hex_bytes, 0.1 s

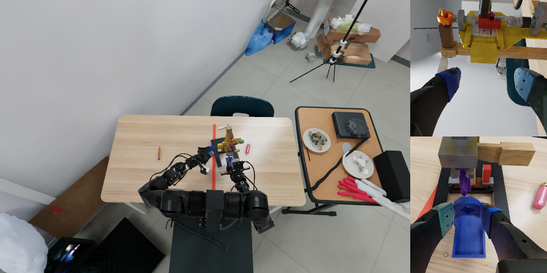R 147 1229 475, -20 39 90, 97 -1 22, 26. L 37 1102 485, 85 0 53, 2 100 -3, 57. Camera 1328, 0 89 46, 100 0 0

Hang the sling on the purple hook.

8037E681681C80B80EFFF800800800800800800646
